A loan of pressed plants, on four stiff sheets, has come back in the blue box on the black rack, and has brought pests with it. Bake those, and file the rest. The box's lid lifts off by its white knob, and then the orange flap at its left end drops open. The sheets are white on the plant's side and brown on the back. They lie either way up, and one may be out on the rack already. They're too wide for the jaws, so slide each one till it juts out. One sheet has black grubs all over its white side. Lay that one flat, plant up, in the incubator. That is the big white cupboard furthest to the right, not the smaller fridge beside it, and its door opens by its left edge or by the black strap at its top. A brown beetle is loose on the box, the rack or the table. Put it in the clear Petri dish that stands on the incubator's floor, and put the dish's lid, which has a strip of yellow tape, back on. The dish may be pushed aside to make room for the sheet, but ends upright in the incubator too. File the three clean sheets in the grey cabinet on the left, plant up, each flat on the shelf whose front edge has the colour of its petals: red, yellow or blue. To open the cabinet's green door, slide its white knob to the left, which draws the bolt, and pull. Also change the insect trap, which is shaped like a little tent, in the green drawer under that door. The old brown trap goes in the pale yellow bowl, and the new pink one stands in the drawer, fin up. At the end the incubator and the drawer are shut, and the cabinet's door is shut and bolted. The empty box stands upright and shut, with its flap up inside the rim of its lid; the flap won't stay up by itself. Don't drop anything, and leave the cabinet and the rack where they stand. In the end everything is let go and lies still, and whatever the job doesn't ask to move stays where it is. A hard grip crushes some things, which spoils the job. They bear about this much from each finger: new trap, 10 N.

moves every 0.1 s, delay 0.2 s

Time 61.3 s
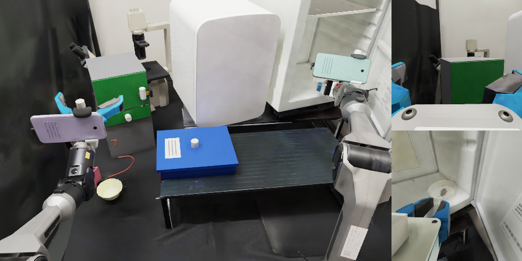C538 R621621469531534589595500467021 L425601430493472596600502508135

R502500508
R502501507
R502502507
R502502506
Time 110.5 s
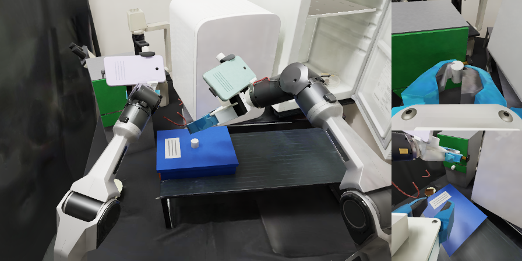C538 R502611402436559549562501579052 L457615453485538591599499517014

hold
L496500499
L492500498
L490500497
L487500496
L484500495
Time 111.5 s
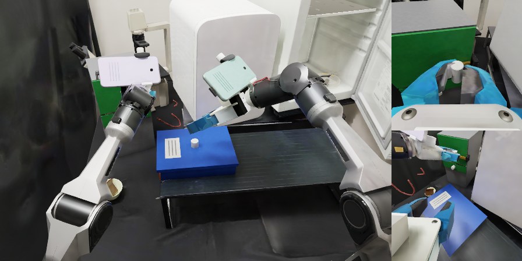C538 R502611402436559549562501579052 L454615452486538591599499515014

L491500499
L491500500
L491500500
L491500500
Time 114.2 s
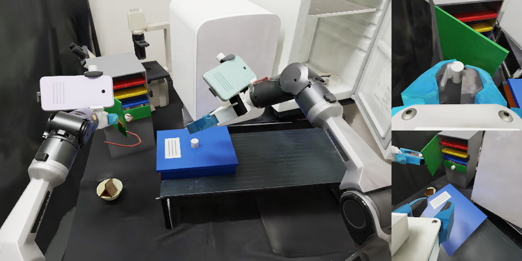C538 R502611402436559549562501579052 L429615415492546588600498509014

L493499497500512501500
L499499500500511501500
L502499502499510501500
L505499504499509500500
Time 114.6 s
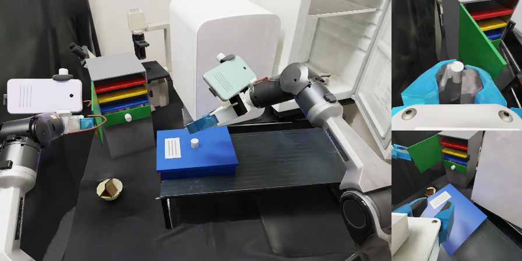C538 R502611402436559549562501579052 L417615412497546588600499504014

L506498506499508500500
L511498508500507500500
L516498508501507500500
L519498507501506500500
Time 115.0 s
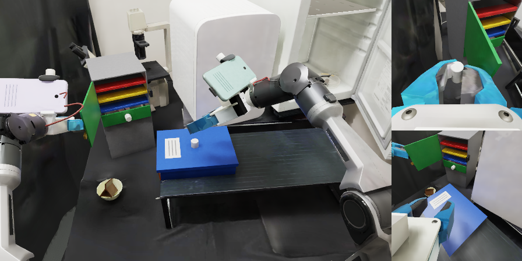C538 R502611402436559549562501579052 L413615411500548588600499500014

L519498507501505500500
L519498508501505500500
L519498507501505500500
L517498507501505500500
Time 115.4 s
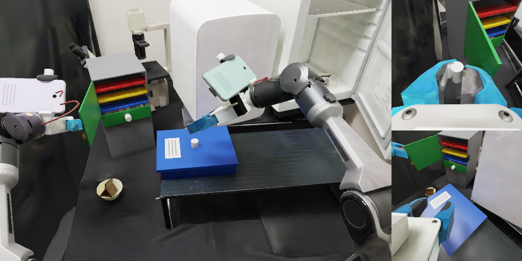C538 R502611402436559549562501579052 L413615411501548588600499500014

L514498506501504500500
L510498505
L505498504
L501498503
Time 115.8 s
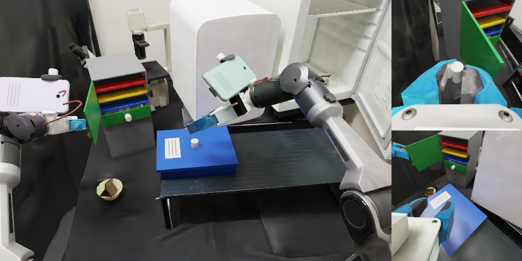C538 R502611402436559549562501579052 L417615412504548588600499496014

L499498503
L499498502
L499499501
L499499501
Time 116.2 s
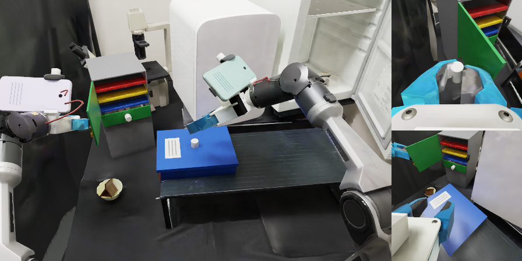C538 R502611402436559549562501579052 L417615413504548588600499495014

L499499501
L499499501
hold
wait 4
R505511499501512500500 L499499500500500500529
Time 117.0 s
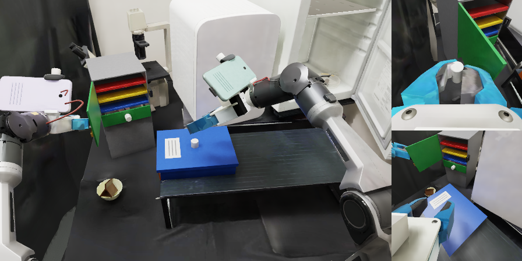C538 R502611402436559549562501579052 L417615413504548588600499495014

R510523498501523501500 L499499500500500500529
R511526498501527501500 L500500499500500500517
R512520501502526502500
R508508503503517502500 L500498482499496500500
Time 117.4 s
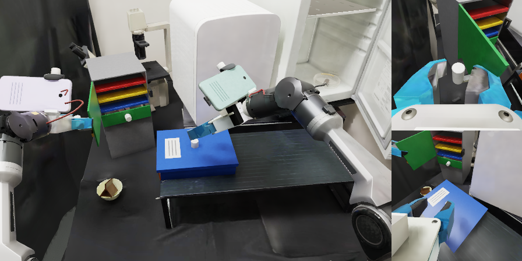C538 R504619399446561559574501567052 L417615413504547588600499496042

R505498504503509502500 L499496466499493500500
R502493504503503501500 L499495456501488497500
R500492502503501501500 L498496454502486494500
R500492501 L497504464506482486500
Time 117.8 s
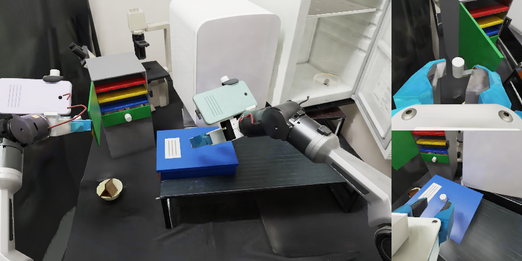C538 R506623400456560566583501555052 L417614406499547588600499501042

R500492501 L496508475511479480500
R500494501 L496510484516479474500
R500497501 L496509489520479472500
L497507490523482470500
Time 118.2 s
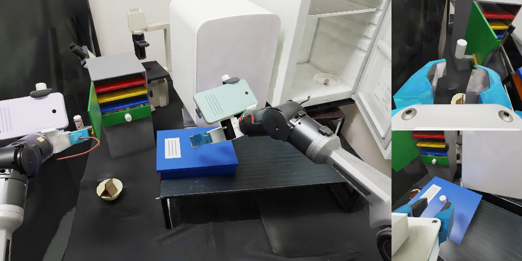C538 R506621400456559568584500555052 L417617396489541591595479521042

L498506491525485469500
L499505491525489468500
L501505491525492468500
L501505491524494467500
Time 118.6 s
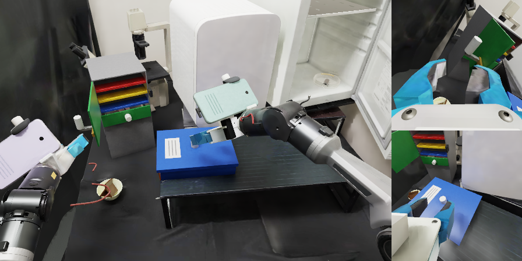C538 R506621400456558568584500555052 L417622393481524595576442529042

L500505490523495466500
L501505490521497464500
L501505490519498461500
L501506491518498459500
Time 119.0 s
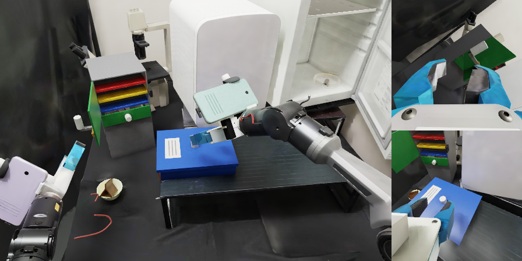C538 R506621400456558568584500555052 L418627391481509598547413517042

L499502493512501471500
L498500493511502474500
L500499494508504481500
L504499496505504487500
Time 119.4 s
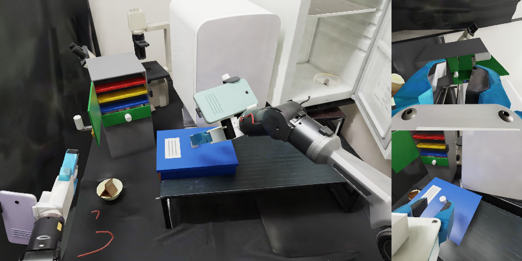C538 R506621400456558568584500555052 L417630388478503598511401505042

L508501498501504493500
L506501499500502498500
L501499499
L500498498
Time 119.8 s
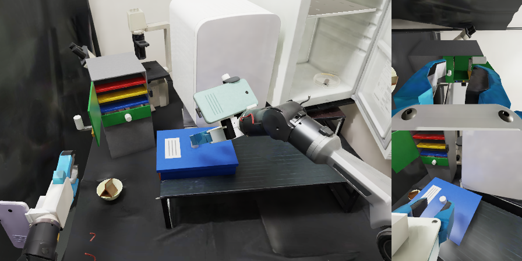C538 R506621400456558568584500555052 L417630388482501598500400501042

L499498498
L499499499
hold
hold
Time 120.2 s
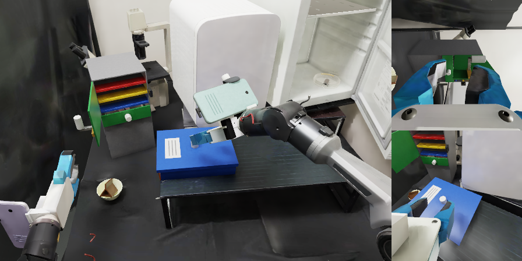C538 R506621400456558568584500555052 L418629388482501598501400501042

R494511508
R488521516
R485528520
R485533521
R488529518
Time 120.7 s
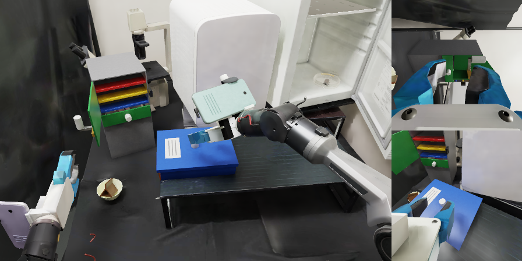C538 R503624404455557569584500555052 L418629387481501598500400501042

R490523516
R493515510
R496510505
R498508501
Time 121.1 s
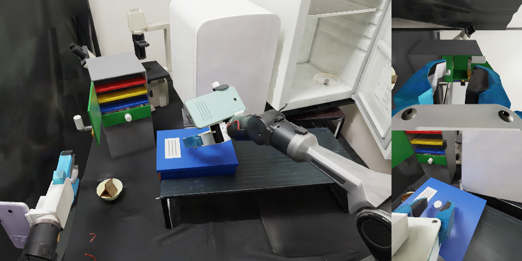C538 R500630409455557569584500554052 L417629387481501598499400500042

R499507500
R499508500
R499508500
R500507500
R500505500
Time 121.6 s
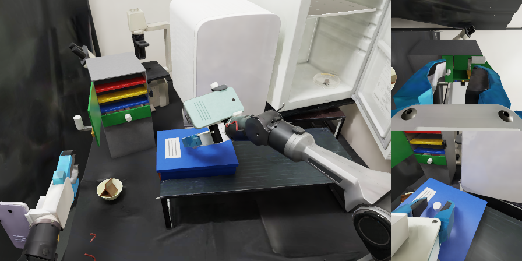C538 R500631410456557569584500554052 L417629387481501598499400500042

R500502500
hold
hold
hold
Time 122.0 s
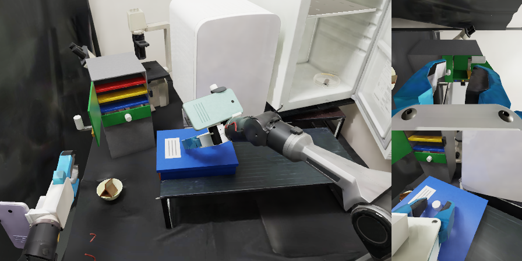C538 R500632410456558568584500555052 L417629387481501598500400500042

R500500500500500500493
R500500500500500500493
R500500500500500500486
R500500500500500500486
R500500500500500500486
R500500500500500500486
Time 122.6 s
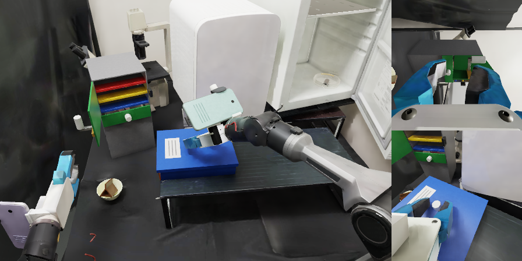C538 R500632410456558568584500555034 L417629387481501598500400500042

R500500500500500500486
R500500500500500500486
R500500500500500500487
R500500500500500500493
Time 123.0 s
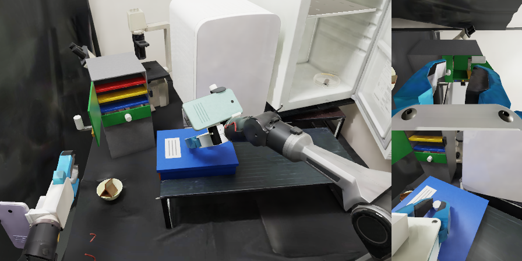C538 R500632409456558568584500555023 L417629387481501598500400500042

R500500500500500500493
R500500500500500500493
hold
hold
